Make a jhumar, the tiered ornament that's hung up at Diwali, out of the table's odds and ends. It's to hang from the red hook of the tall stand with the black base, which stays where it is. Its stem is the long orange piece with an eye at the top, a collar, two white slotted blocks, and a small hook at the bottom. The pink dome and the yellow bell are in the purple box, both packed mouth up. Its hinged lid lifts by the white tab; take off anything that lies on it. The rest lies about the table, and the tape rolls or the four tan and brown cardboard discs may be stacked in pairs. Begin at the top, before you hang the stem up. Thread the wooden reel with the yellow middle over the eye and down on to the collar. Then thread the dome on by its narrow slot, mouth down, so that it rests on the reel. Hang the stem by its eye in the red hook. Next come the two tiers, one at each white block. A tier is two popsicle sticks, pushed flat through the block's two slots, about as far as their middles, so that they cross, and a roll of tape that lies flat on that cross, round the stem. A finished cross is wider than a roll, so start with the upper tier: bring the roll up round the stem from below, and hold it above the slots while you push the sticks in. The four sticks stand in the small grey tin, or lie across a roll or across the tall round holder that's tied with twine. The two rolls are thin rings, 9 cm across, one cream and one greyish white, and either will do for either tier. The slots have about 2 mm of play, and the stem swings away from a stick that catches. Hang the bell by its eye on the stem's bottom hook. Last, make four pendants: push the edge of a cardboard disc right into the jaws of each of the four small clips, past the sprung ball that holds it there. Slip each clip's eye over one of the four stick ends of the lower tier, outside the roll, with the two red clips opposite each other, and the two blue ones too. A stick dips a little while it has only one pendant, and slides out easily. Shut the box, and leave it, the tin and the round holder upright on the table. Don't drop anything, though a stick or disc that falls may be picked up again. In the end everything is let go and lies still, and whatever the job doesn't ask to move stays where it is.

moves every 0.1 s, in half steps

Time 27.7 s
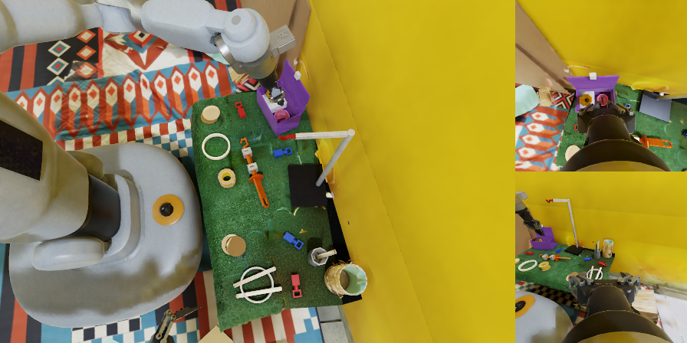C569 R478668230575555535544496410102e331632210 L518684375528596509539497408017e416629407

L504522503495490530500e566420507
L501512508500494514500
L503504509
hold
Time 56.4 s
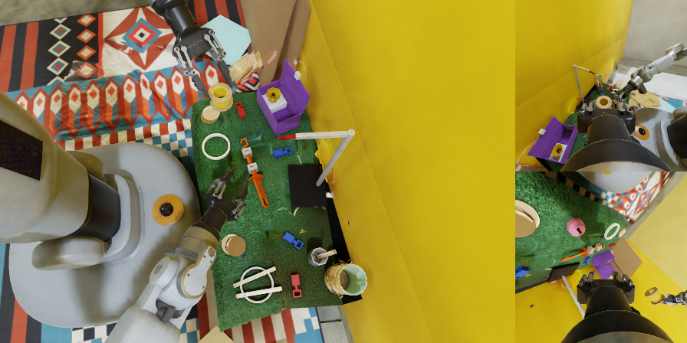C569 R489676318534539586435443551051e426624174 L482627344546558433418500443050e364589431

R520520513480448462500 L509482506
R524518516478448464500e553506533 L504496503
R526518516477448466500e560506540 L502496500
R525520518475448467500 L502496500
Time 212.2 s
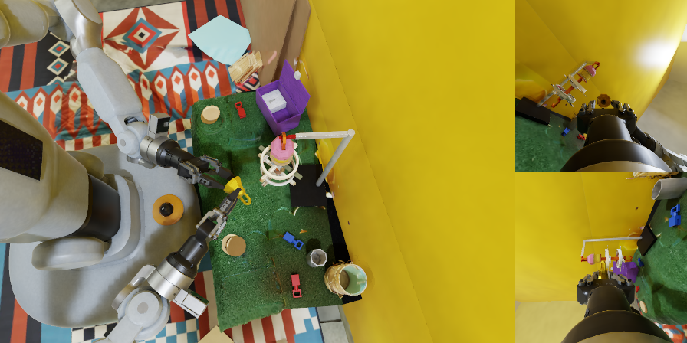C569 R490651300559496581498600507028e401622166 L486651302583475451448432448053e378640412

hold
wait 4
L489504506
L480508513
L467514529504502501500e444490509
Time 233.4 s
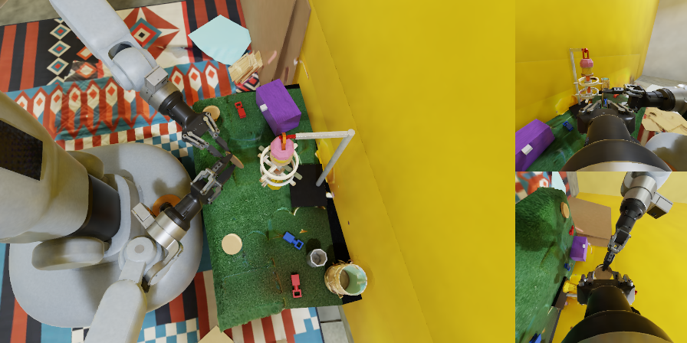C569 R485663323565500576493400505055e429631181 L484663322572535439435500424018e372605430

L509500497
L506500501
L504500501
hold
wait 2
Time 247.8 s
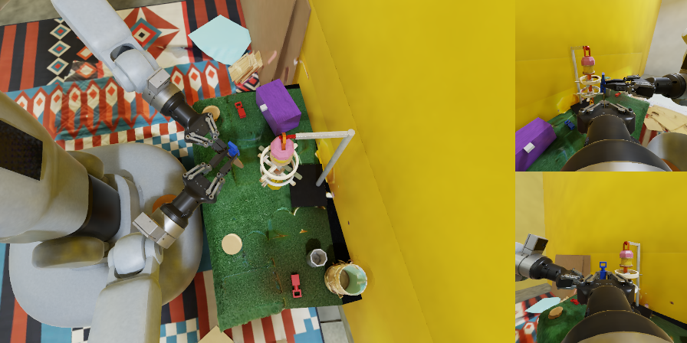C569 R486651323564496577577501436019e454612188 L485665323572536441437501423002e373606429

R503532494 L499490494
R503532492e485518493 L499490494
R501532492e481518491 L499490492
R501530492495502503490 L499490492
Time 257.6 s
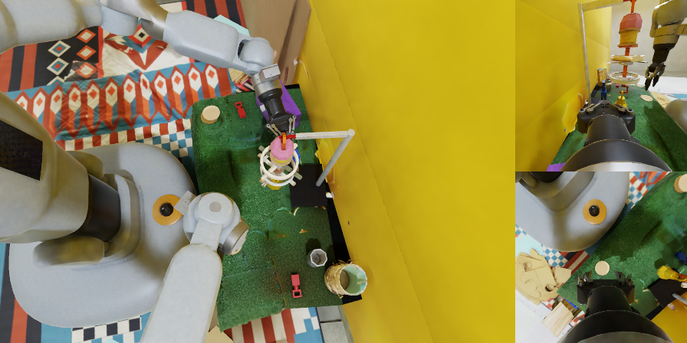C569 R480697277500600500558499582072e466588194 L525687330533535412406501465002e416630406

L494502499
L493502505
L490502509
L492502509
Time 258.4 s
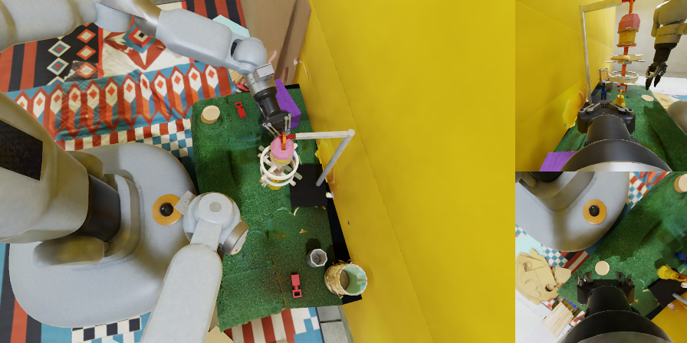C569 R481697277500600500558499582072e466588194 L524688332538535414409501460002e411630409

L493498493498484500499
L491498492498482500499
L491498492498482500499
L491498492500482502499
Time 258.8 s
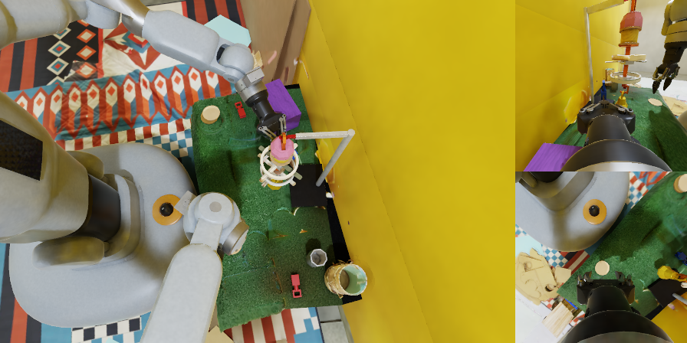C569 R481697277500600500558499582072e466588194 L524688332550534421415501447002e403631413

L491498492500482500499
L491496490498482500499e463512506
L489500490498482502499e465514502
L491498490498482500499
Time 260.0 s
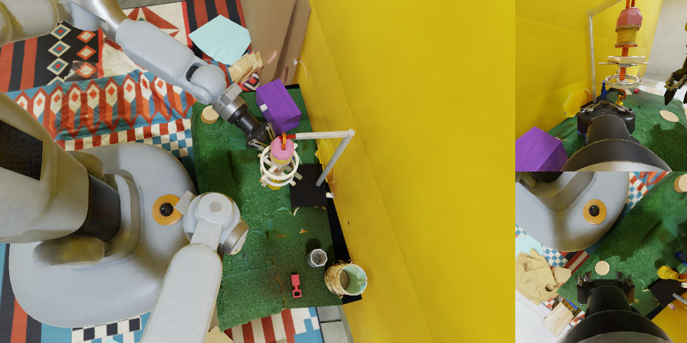C569 R481697277500600500558499582072e466588194 L521687328570534437433501426002e391634414

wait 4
L500506500
L500510500
L500512500
L499514496
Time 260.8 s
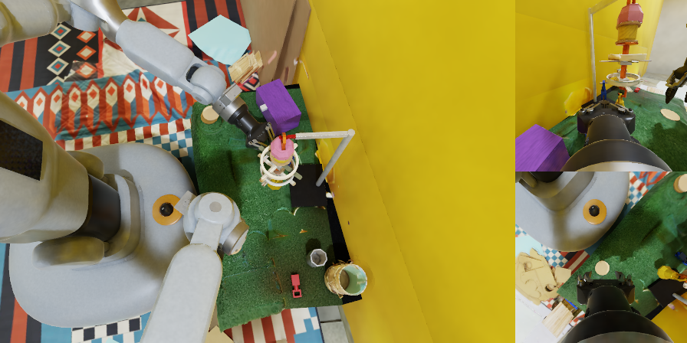C569 R481697277500600500558499582072e466588194 L521688329570534438433501425002e391634414

L499510496
L498504498
hold
hold
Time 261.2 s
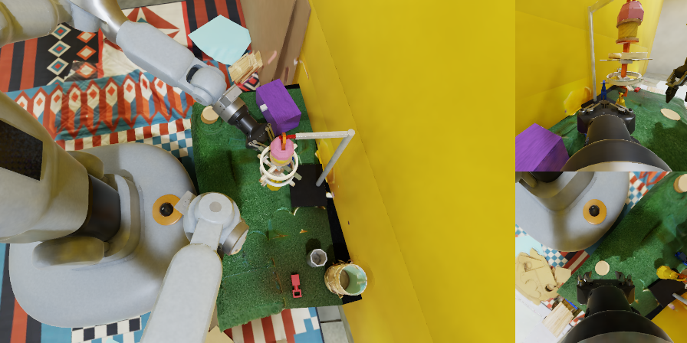C569 R481697277500600500558499582072e466588194 L521689328570534437433501426002e391634414

L499502496
L499502496
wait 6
L500500500500498500540
L500500500500498500540
L500500500500500500533
L502498500500500500515
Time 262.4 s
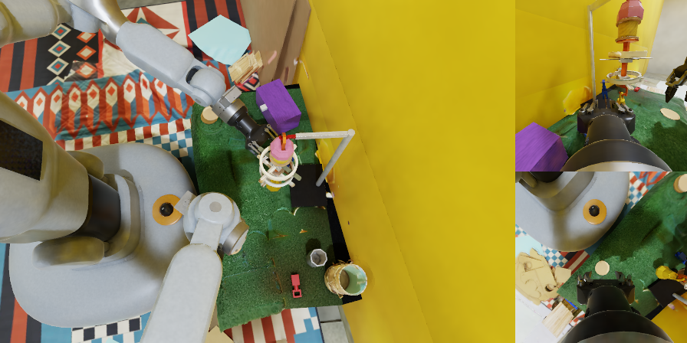C569 R481697277500600500558499582072e466588194 L521690328570534438434501425038e391635414

L502498500500500500505
hold
hold
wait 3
L490496509
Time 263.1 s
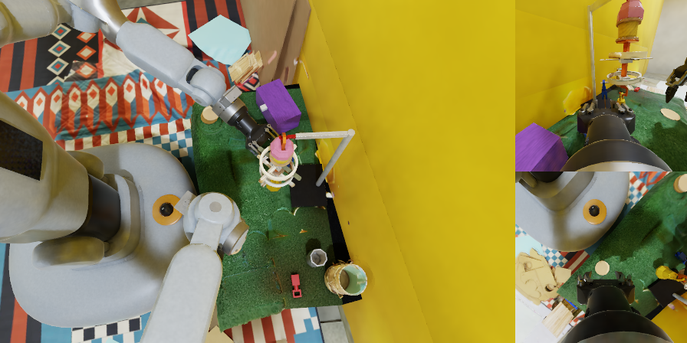C569 R481697277500600500558499582072e466588194 L520689328570534438433501425040e390634414

L483492517
L466486531
L457478539500496500500
L465494537502474512500
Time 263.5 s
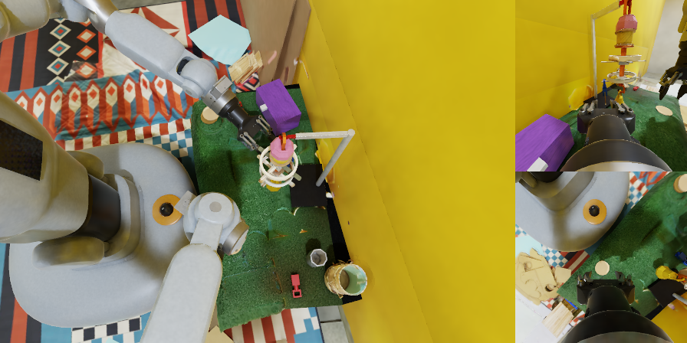C569 R481697277500600500558499582072e466588194 L515688336573536442438500422040e384631418

L477508527505454521500
L477510504504450523500
L481512503504448525500e484556463
L484512497504448525500e497578443
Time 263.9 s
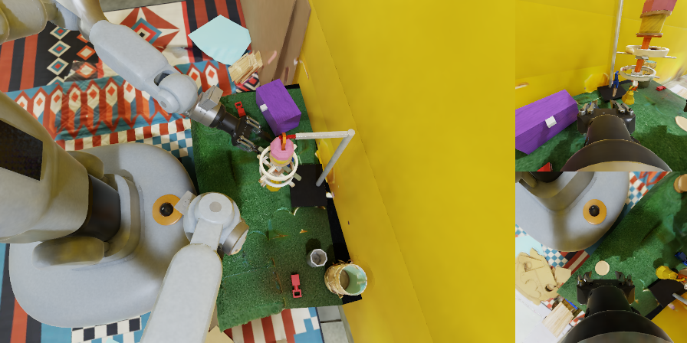C569 R481697277500600500558499582072e466588194 L512693341581554476474496403040e380637413

L488510502502446523500
L491512505504446523500
L491516507504446525500
L495510503503458519500
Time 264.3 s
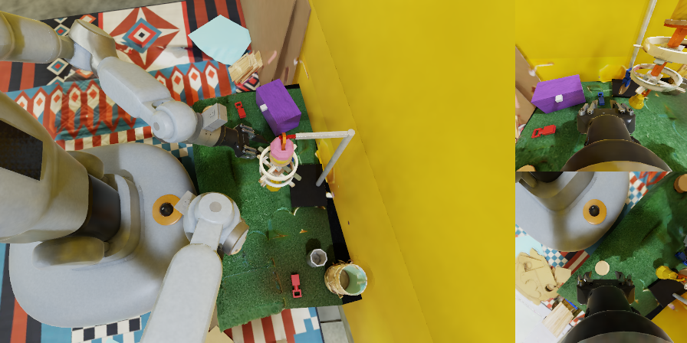C569 R481697277500600500558499582072e466588194 L509696343573568509514499401040e386653397

L497510508502468512500e545528449
L499508508501484506500e529504485
hold
hold
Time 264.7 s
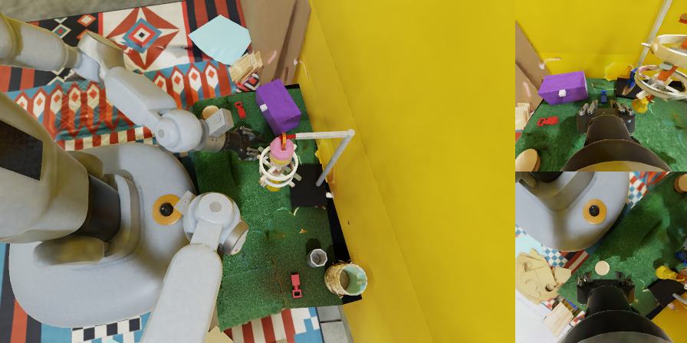C569 R481697277500600500558499582072e466588194 L509697344569571517524500403040e391656391

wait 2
L518518503
L532530505
L527528509
L521524506e523488510
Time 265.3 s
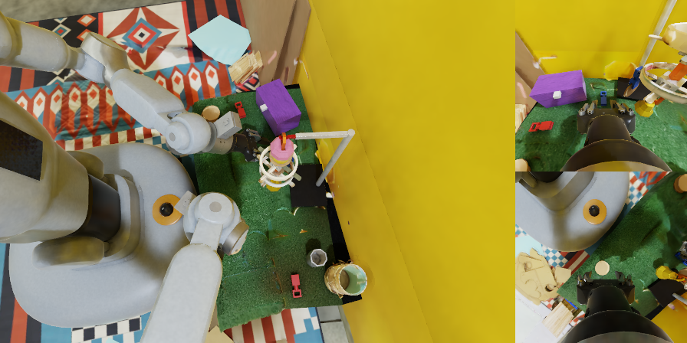C569 R481697277500600500558499582072e466588194 L514702345569571517524500403040e393655391

L520520503e524484512
L517518507
L513516506
L510512504
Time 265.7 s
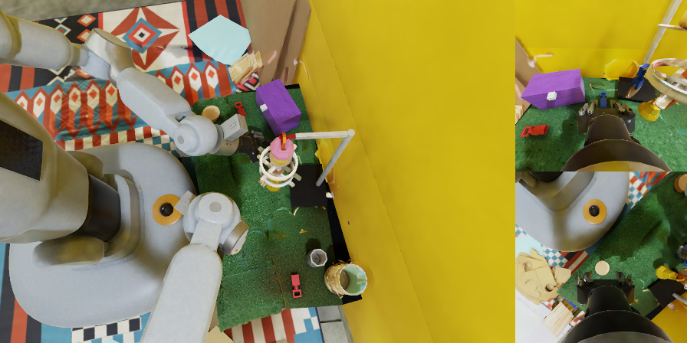C569 R481697277500600500558499582072e466588194 L517705346568571517524501403040e397654392

L510508502e515490509
L510506502e514488511
L509506506
L508510503
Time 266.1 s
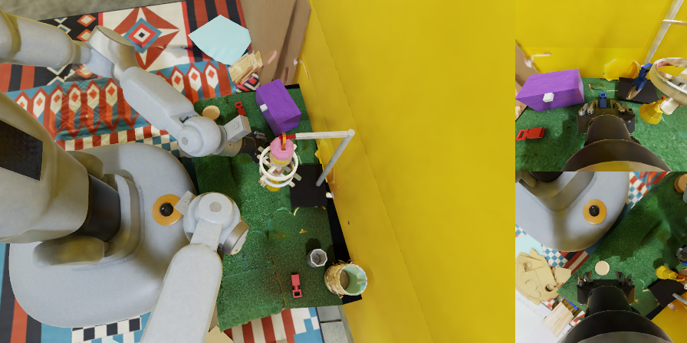C569 R481697277500600500558499582072e466588194 L518707346569571517524501403040e399653392

L508508503
L506504501
hold
hold
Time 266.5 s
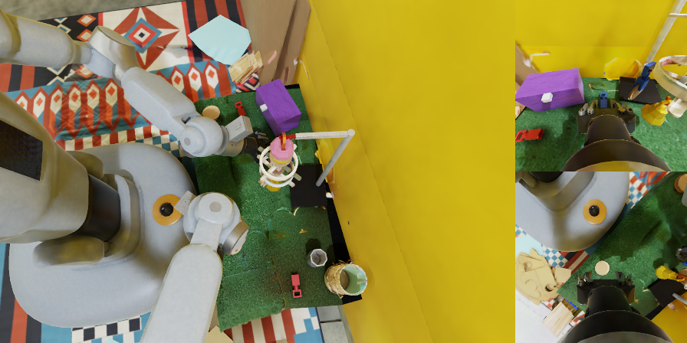C569 R481697277500600500558499582072e466588194 L519708346568571517524501403040e399652392

hold
L500498498500502500469
L500498500500502500469
L500500502500500500477
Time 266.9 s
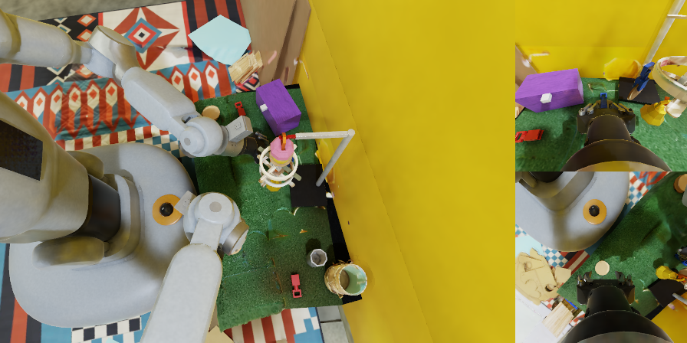C569 R481697277500600500558499582072e466588194 L519708346569571517523500403020e399652392

L500500502500500500490
L500500500500500500490
L500500502500500500490
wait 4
L494488499
L490478498
L461462493
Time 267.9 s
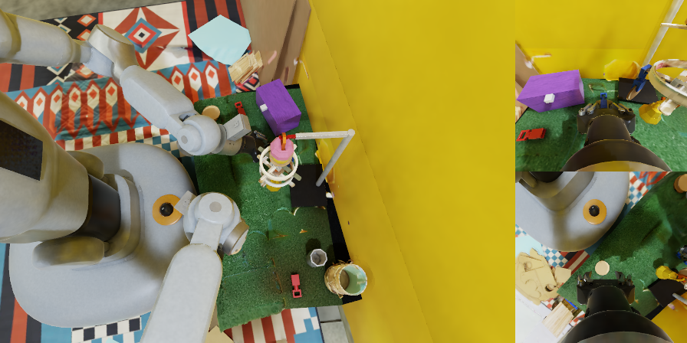C569 R481697277500600500558499582072e466588194 L517705346569571517523501403020e398652394

L434454493
L424466455500520500490
L426478423498538500490
L427492405500546500490
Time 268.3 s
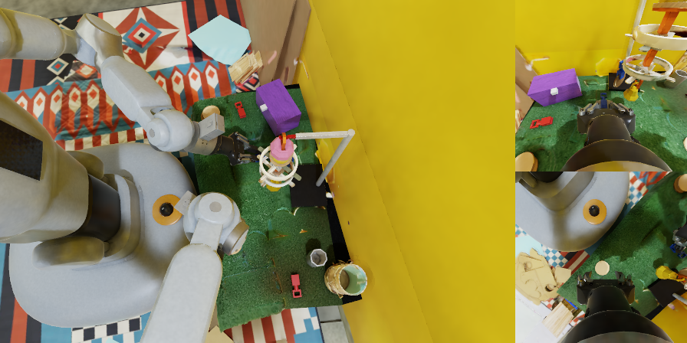C569 R481697277500600500558499582072e466588194 L503699336571571505507501400020e391649400

L431498401500548500490
L432502397500550502490e502464539
L431502403500550500490e512462537
L451512427500536500490
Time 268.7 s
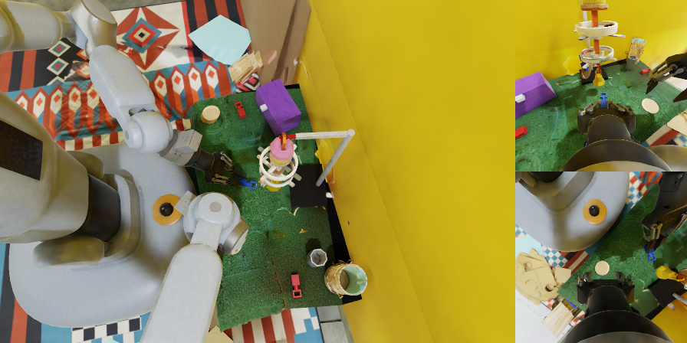C569 R481697277500600500558499582072e466588194 L490699316568570481472500404020e390643407

L465528454502524502490
L486534477502512500490
L495538495e513492504
L498532502e515490505
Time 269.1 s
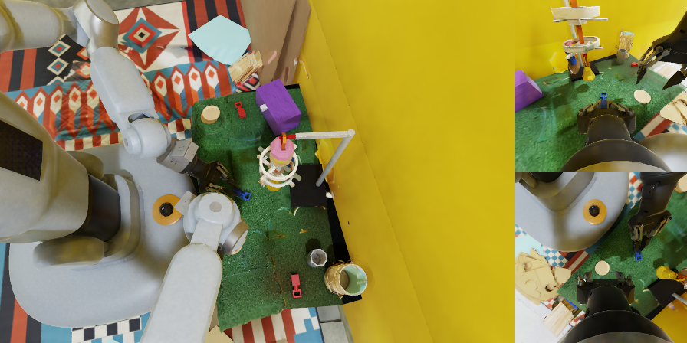C569 R481697277500600500558499582072e466588194 L487705312566571476465501406020e392642408

L500522500
L500512502
L500506500
L500502498
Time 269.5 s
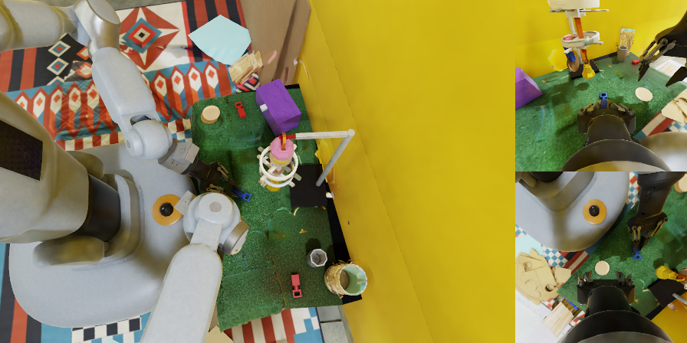C569 R481697277500600500558499582072e466588194 L487707312566571476465501406020e392641408

hold
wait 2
R500500500500500500495 L500500498500500500517
R500500500500500500495 L500500500500500500517
L500500500500500500514
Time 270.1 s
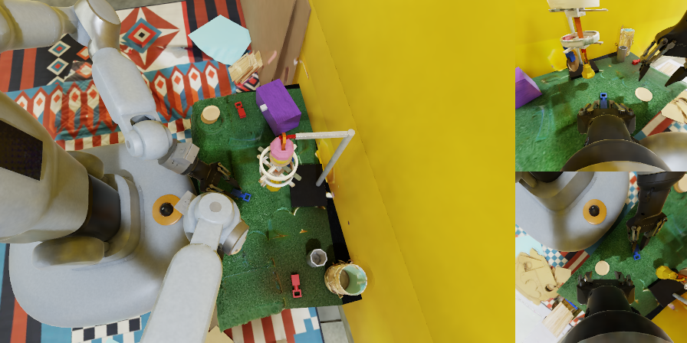C569 R481697277500600500558499582068e466588194 L487707312566571476465501406031e392641408

L500500500500500500506
hold
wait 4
R500526498
R500546498
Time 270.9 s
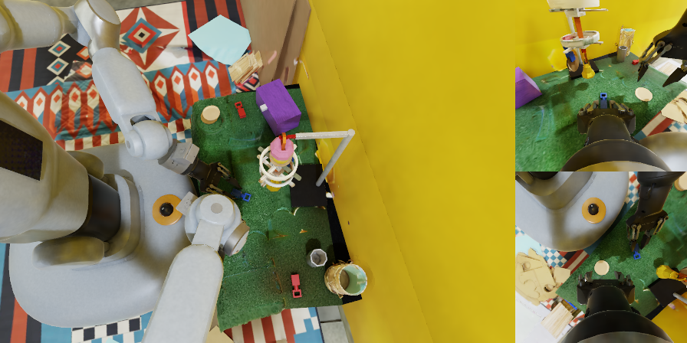C569 R481699277501600501558499581068e466589194 L487707312566571476465501406034e393641408

R494540497
R494532499
R500530500 Le515488507
R496530499 Le517486507
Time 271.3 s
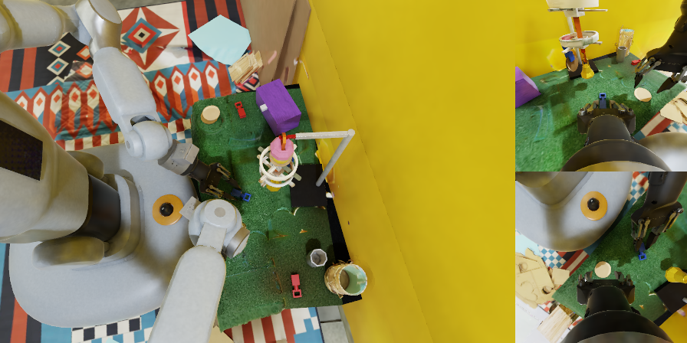C569 R481706276500600500558499581068e466592195 L487707311566571475465500406034e394640408

R496526499 L501500504
R498516502
R498514502
R500514502e498518502
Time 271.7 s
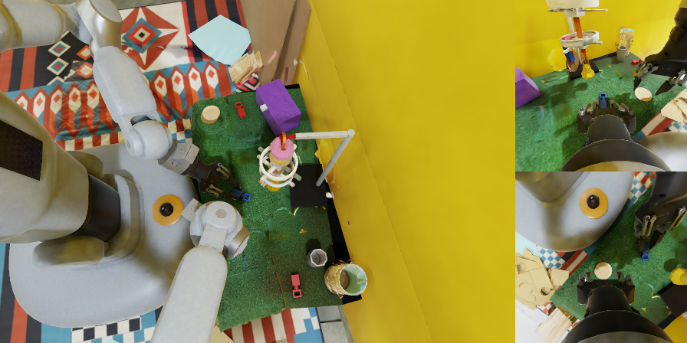C569 R481709276501600500558499581068e466594196 L487707312566571476465501406034e394640409

R498516502e498518502
R498510502 Le515488507
R500508502 Le515488507
R501510504
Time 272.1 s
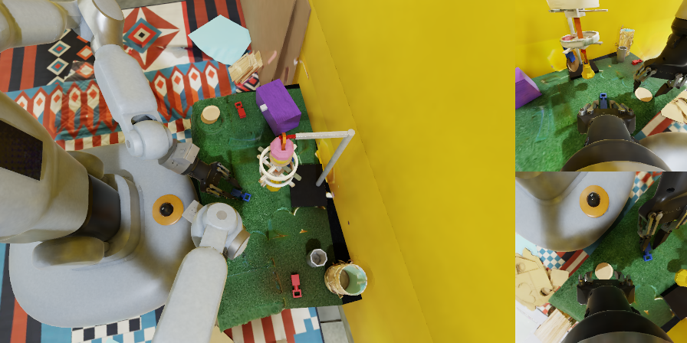C569 R481711276500600500558500581068e466596196 L487707312566571476465501406034e396638409

R499510504
R500508502
R500506502
R500506502
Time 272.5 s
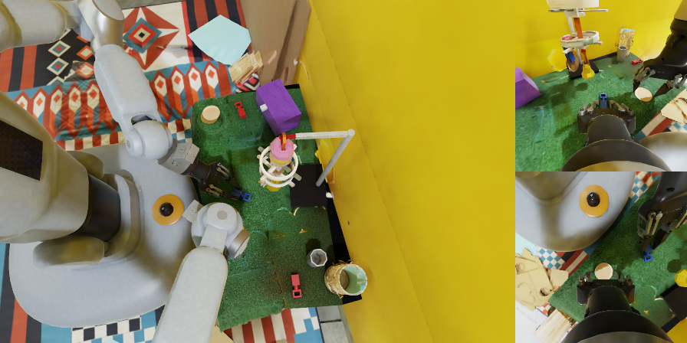C569 R481711276500600500558500581069e466596196 L487707312566571476465501406034e396638409

R500506502
R500506502
R500506502
R500506502
R500506502
R500506502
R500506502
R500506502
R500506502
R500506502
R500502502500498500492
R500498502500498500492
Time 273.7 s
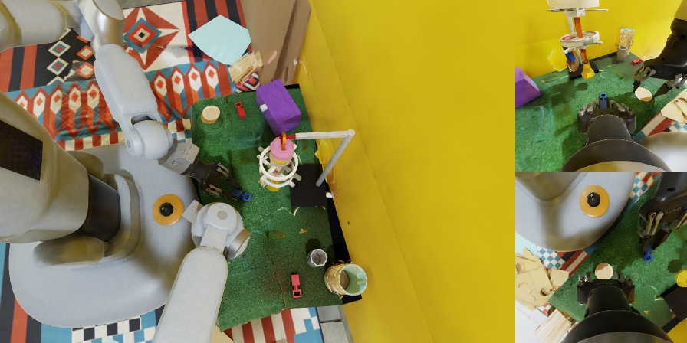C569 R480711276500600500558500581066e466596196 L487707312566571476465501406034e396638409

R499498504500500500484
R499500504500500500485
R499502504500500500490
R500502502500500500493
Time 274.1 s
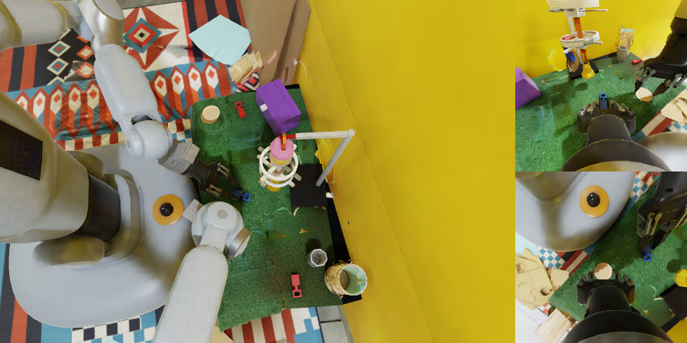C569 R481711276500600500558500581056e466596196 L487707312566571476465501406034e396638409

R500502502502498500493
R500502502502498500493
hold
hold
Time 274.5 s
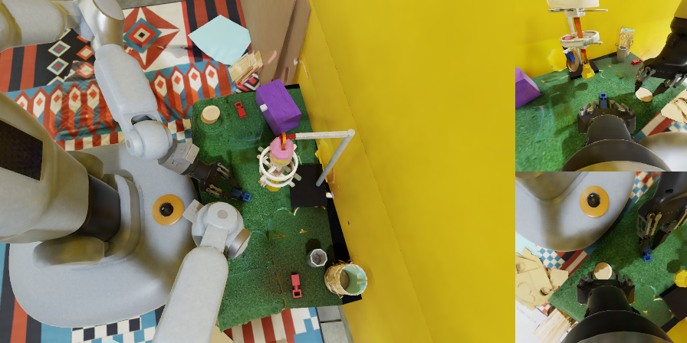C569 R481711276500600500558500582056e466595196 L487707312566571476465501406034e396638410

hold
R500488502 L491492503
R500476502 L483482505
R499450504503500496490 L470466507
R503432509505500495490 L463454512498502498500
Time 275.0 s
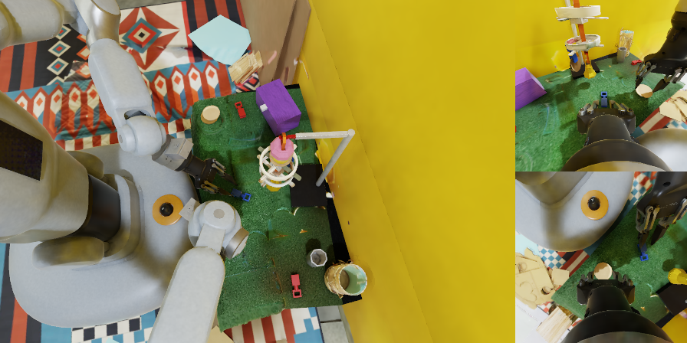C569 R480705277501600501558499582056e464593193 L483703314566571476465501406034e393634413

R506430537526500478504 L470432519492510488500
R510436561545500463500e436508424 L477414527489516482500
R493442564549498462490e424524420 L482408537489518480500
R489446565549498464490 L486404534488522478500
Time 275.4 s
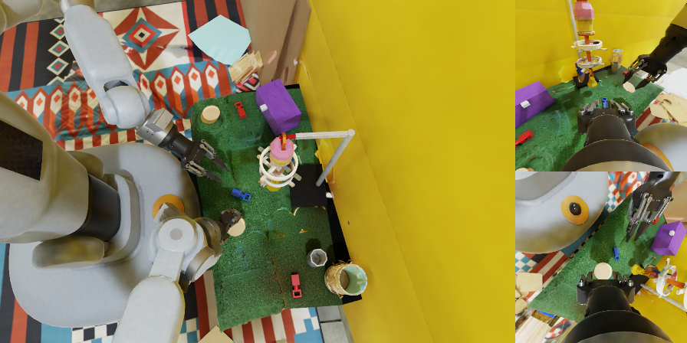C569 R484692289527591531552459575056e453594181 L478686320571560462454499411034e381619424

R487446565547498463504 L487406538488522478500
R490448561547500463500 L489406541488520478500e420402531
R486454560547498463490 L489404541488520476500e424408520
R486458559547498463490e454556482 L489408541488518476500
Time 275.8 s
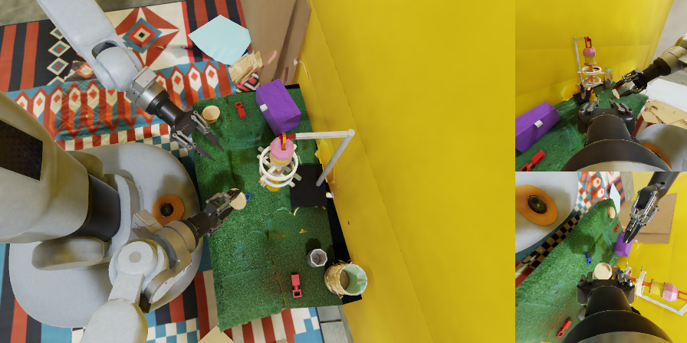C569 R486678304551562560532422553056e443600174 L475666327573542446441499420034e366599430

R486462559546500465504e462570496 L492430533491514482500
R491462555546502467500 L494450525494512487500
R494464558546500465490 L500472514497506493500
R498462560547500463490 L503494509
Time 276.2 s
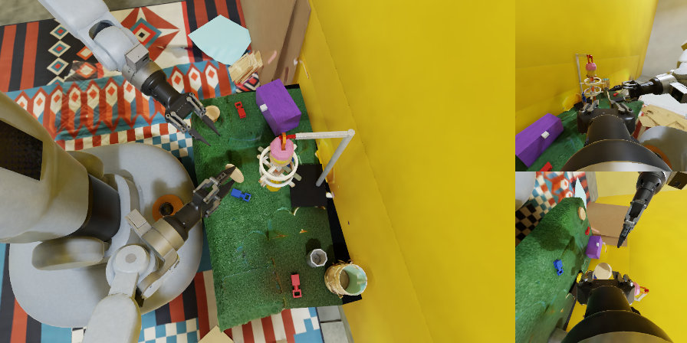C569 R486666317563519575506402520056e439615176 L474658332572534439435500424034e360589431

R498476546535500471504e474592534
R498486534524500480500e465578527
R504496513513502492490
R501502504
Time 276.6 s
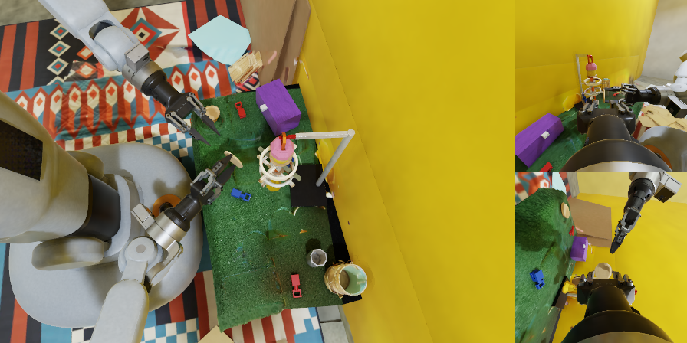C569 R485663322565500576494400505056e436627182 L474657332572534439435500424034e360589431

R502498500500500500504
hold
R502498500500500500490
hold
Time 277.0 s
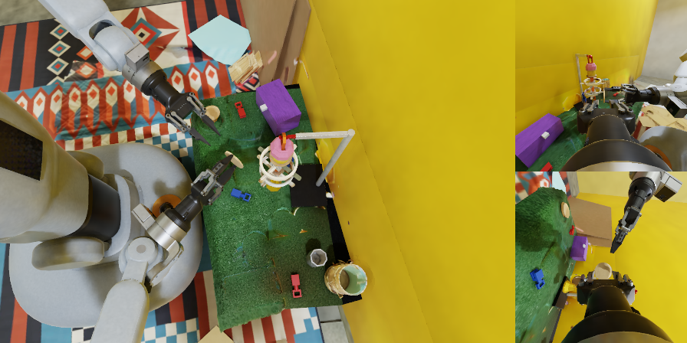C569 R486663322565500576494400506056e435627182 L474657332572534439435500424034e360589431

R500498502500500498504
hold
R500500500500500500490
hold
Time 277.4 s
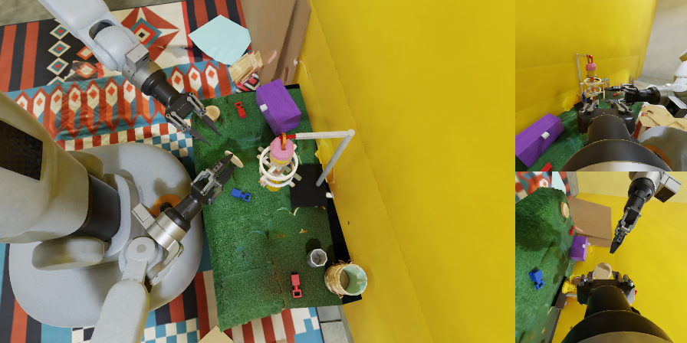C569 R486663323565500576493400505056e435627182 L474657332572534439435500424034e361589431

R500500500500500500504
L513508484502498498486
R500500500500500500490 L523516471502498498486
L516510476498500500489
